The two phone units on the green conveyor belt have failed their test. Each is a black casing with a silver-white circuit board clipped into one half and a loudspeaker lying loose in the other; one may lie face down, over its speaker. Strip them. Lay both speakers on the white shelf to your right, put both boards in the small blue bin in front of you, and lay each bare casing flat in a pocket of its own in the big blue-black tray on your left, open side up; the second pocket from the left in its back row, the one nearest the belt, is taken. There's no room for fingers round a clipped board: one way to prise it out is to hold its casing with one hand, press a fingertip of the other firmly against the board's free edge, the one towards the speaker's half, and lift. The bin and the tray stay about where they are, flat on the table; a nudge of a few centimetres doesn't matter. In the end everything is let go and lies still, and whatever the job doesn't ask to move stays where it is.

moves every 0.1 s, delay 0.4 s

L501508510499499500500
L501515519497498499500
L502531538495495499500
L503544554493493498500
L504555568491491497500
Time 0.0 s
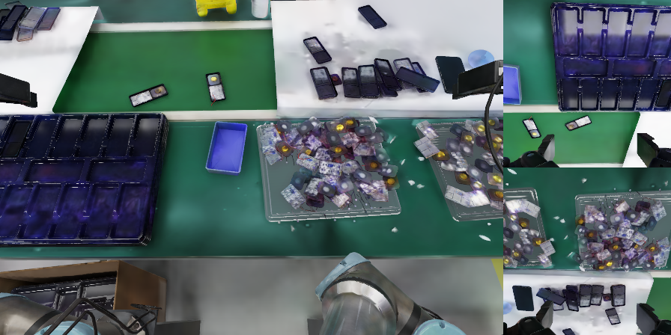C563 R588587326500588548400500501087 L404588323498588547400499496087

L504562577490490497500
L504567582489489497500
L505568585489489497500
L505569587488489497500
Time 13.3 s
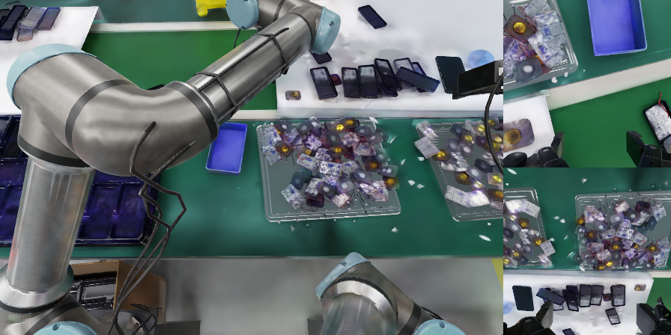C563 R588587326500588548400500501087 L499662408482598495405485529069

L390499519480530511500
L390499519479530510500
L390499519477529509500
L390499519476529508500
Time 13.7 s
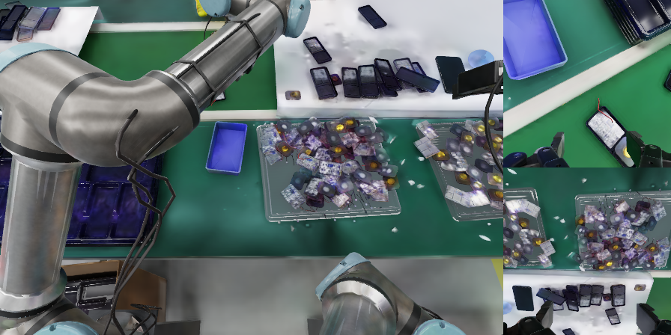C563 R588587326500588548400500501087 L473661412469595489418480553069

L398505518476527507500
L405511517476526506500
L429526513482519504500
L451539509488512503500
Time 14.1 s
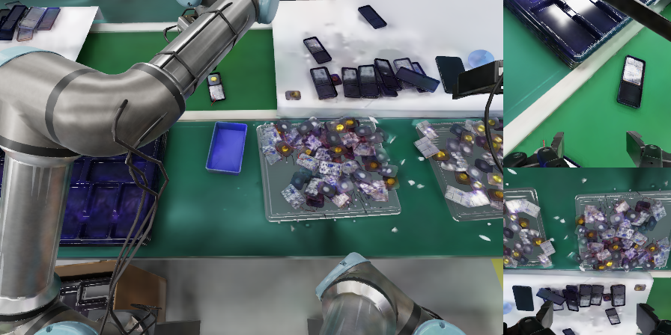C563 R588587326500588548400500501087 L446662417458589481436486575069

L471541505493507501500
L485538503497503501500
L492527501
L496517501
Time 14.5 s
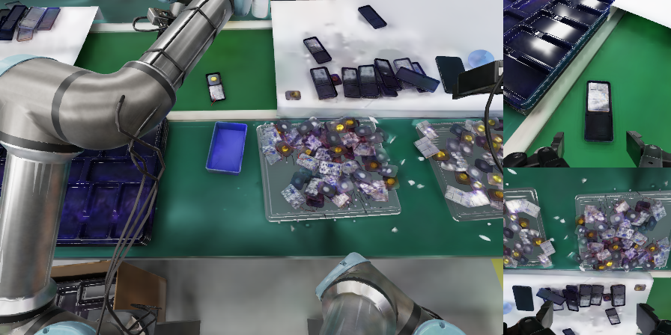C563 R588587326500588548400500501087 L425666420450583474452498588069

L498508501
L499503501
hold
hold
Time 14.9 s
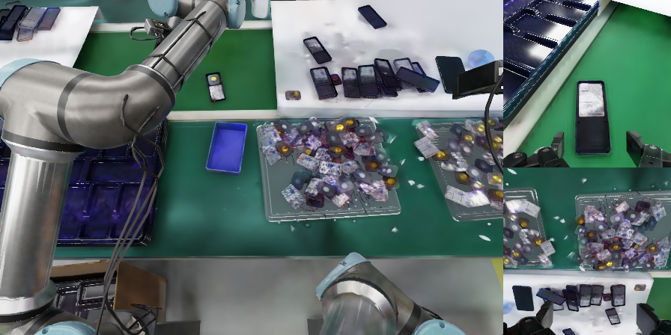C563 R588587326500588548400500501087 L422675421449582473454500589069

hold
hold
L497509498
L494518495
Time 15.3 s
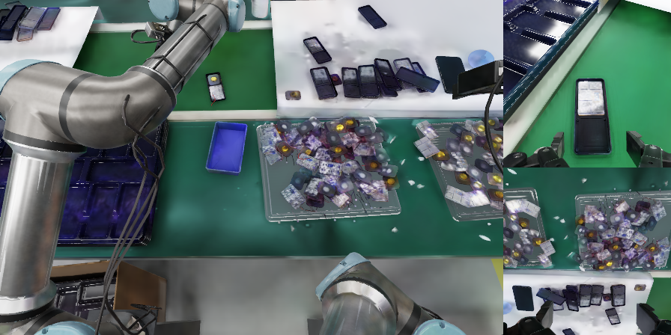C563 R588587326500588548400500501087 L422676421449582473454500589069

L493526494
L493529494
L495526496
L497524497
L498517498
L499512499
L500508499500499500460
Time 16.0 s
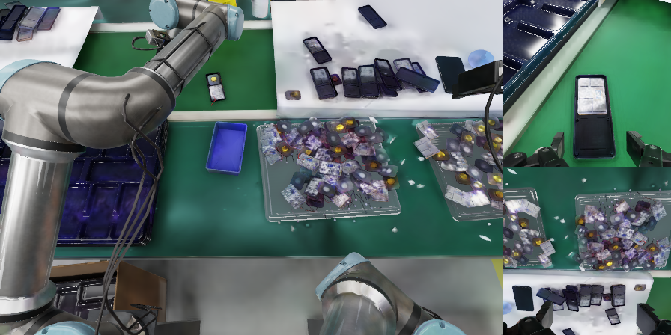C563 R588587326500588548400500501087 L420683420449581473454500589069

L500504499500499500460
L500502499500499500460
hold
L500501500500500500460
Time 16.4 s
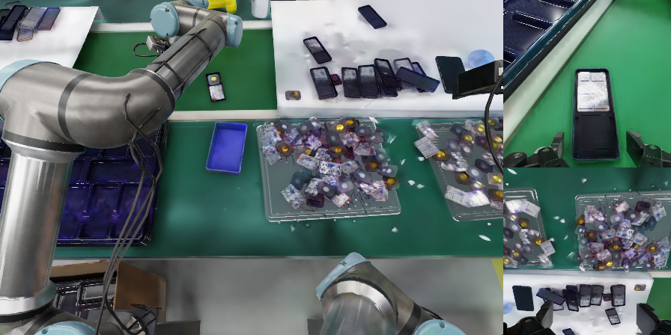C563 R588587326500588548400500501087 L420686419449582474454500589069

L500501500500500500460
L500501500500500500460
L500500500500500500460
hold
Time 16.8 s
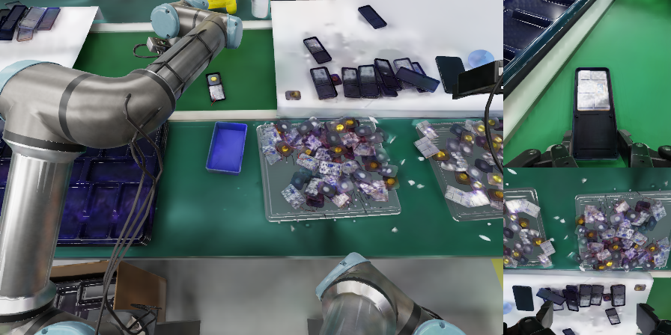C563 R588587326500588548400500501087 L419687419449582473454500589051

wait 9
L500488500
L500476500
L501454498
L502433498
L506429486500490499490
L511433474500480499490
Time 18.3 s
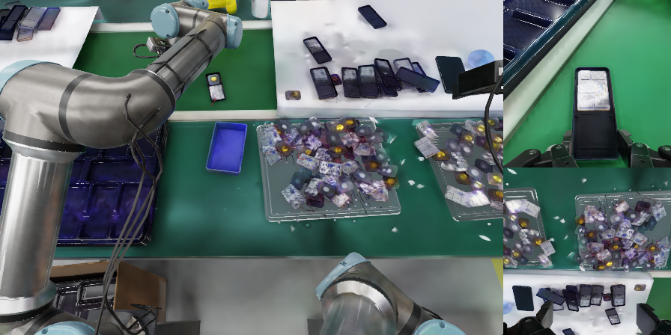C563 R588587326500588548400500501087 L419686419449581473453500588051

L519451455501464500490
L524468439501452500490
R489508500498500502500 L529481428501443500490
R479516500497499503500 L533490421500438500490
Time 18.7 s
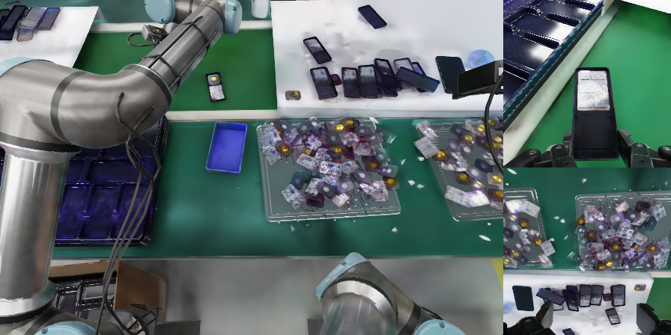C563 R588587326500588548400500501087 L420672417450581471450501587051

R458532499494499506500 L534495417500436500490
R441545499491498508500 L535497416499434500490
R426556499488498509500 L536498416500434501490
R416563498486498509500 L536498415499434500490
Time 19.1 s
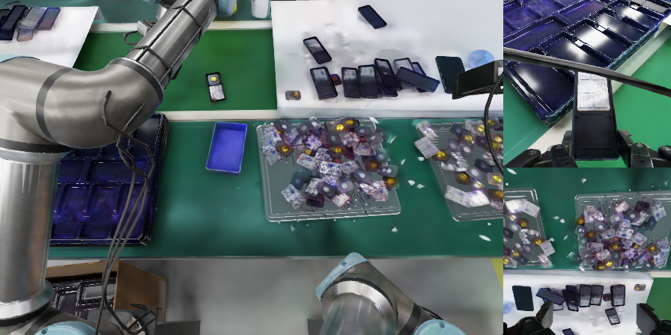C563 R587588326499588547400499501087 L426666402466582454420500559051

R411567498485499508500 L536499415499434500490
R408569497484499507500 L536499416500433500490
R407570497484499505500 L535500416500433500490
R407571496484499504500 L535500416500433500490
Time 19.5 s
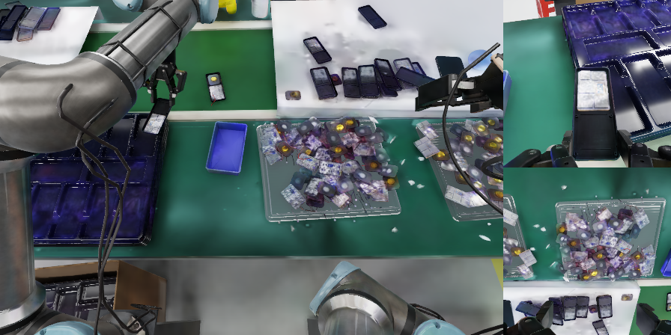C563 R572599326493591540400492500087 L435666382495582443400500508051

R407571496484499502500 L534500416500434499490
R406571496485498500500 L534500416500434499490
R406571496485498498500 L534500416500434499490
R406571496486498496500 L533500416500434499490
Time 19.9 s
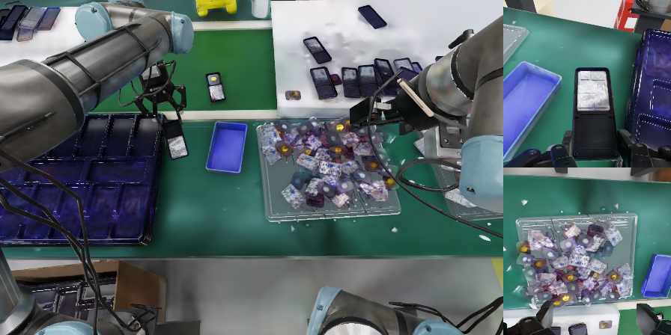C563 R550615325487595528401486500087 L444666362526582449412499453051

R407572496487499494500 L531506421500437499490
R407572496488499493500 L529511426500439498490
R407571497490499491500 L521525443500455498490
R407571498491498490500 L515537458500469498490
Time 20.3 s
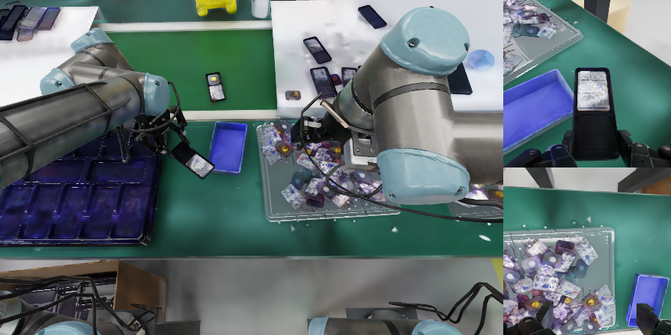C563 R528632325487598515401486500087 L453667343549583472450500413051

R412574498493498491500 L508540473500482498490
R417578498494498492500 L504540485500491499490
R430578498496499494500 L502534492500496499490
R441577498498500496500 L501529496
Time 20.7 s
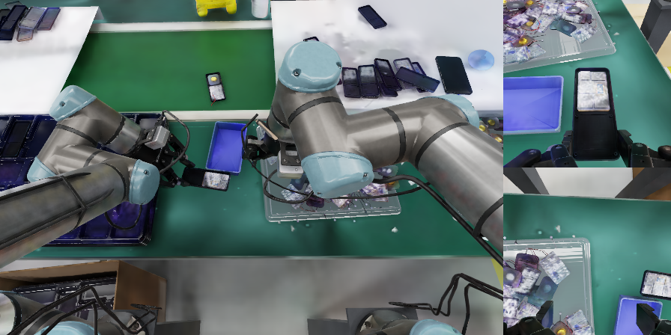C563 R506649324493600505400493500087 L459672327556582496493500400051

R457564499 L501520498
R469551499 L501512499
R480534500 L501506499
R488520500 L500503500
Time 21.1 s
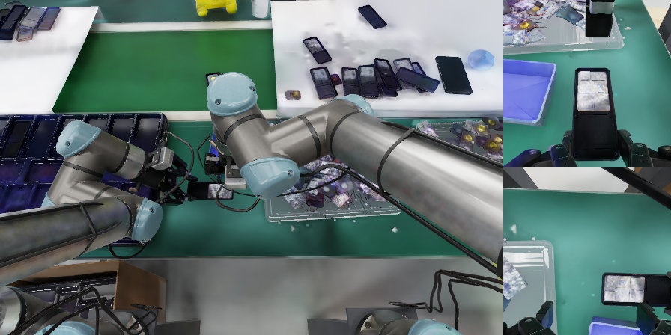C563 R487667324499600500400499499087 L460681323558582500501500400051

R494511500
R497505500
R498502501
R499501501
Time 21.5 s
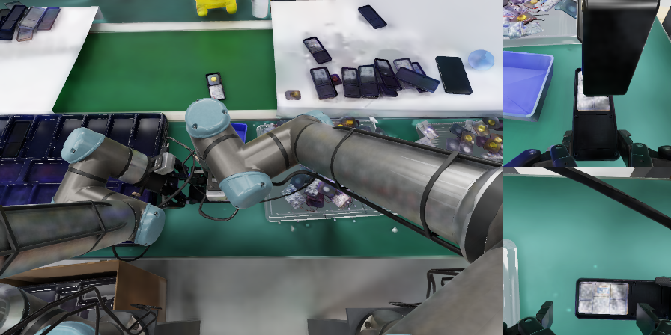C563 R480679323500600500400500500087 L460684323558582500501500400051

hold
hold
hold
hold
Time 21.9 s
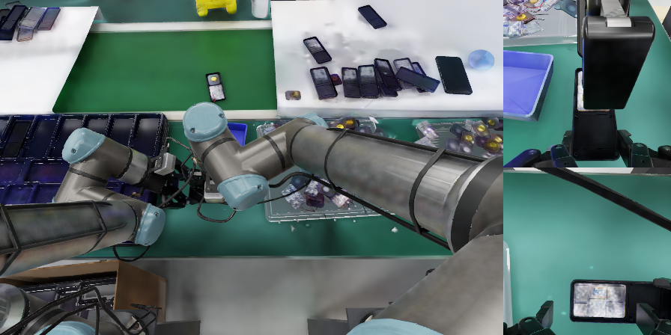C563 R479680323500600500400500500087 L460684323558582500501500400051

hold
R500508499
R500516498
R500522498
R500525497
R500523497
R500520497
R501514498
R501509498
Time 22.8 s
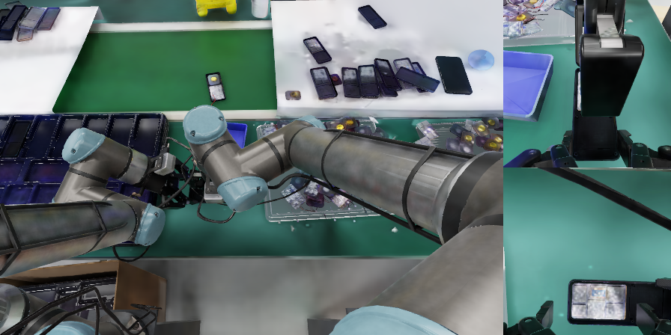C563 R479684323500600500400500500087 L460684323558582500501500400051

R503505498
R504503499
R506502499
R507501499
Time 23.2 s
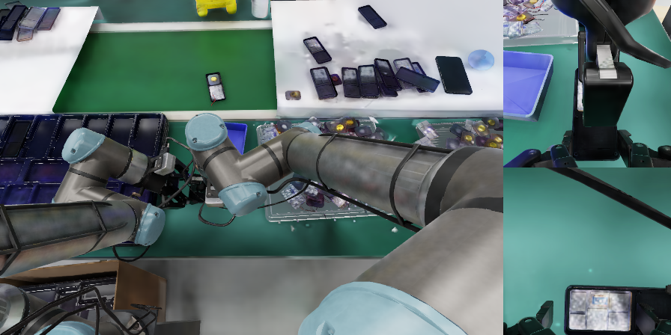C563 R479688323500600500400500500087 L460684323558582500501500400051

R507501499
R507500499
R506500499
R505500499
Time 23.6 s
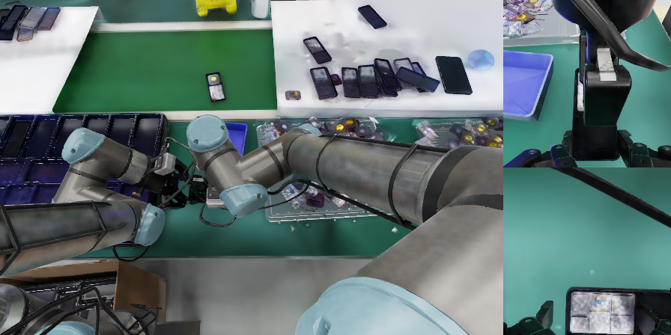C563 R479689323500600500400500500087 L460684323558582500501500400051

R504500499
R504501499
R504501499
R504501499
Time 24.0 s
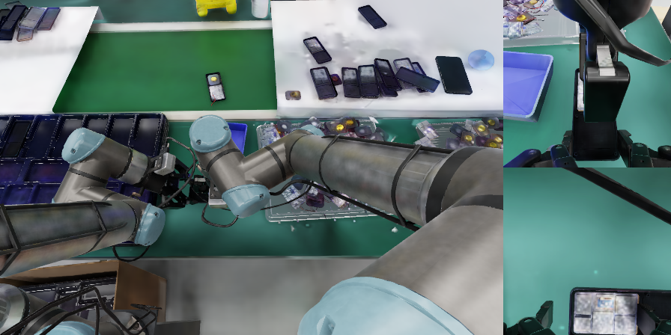C563 R480688323500600500400500499088 L460684323558581500501500400051

R504501499
R504501499
R504501499
R504501499
R503499499
R503497499
R503495499
R503494499
R503494499
R503495499
R503497499
R502498500
R496496500
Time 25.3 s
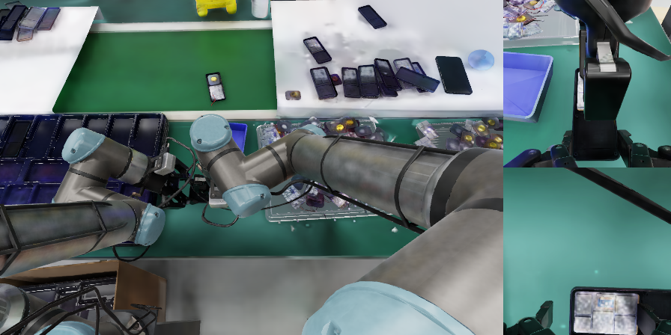C563 R480687323500600500400500499088 L460684323558581500501500400051

R490494500
R487493500
R485493500
R489496500500500500484
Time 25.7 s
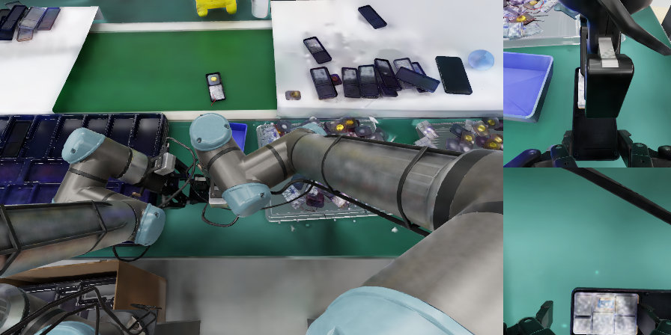C563 R480687323500600500400500499088 L460684323558581500501500400051

R493497500499500500484
R496500500499500500484
R498502499
R499504499500500500493
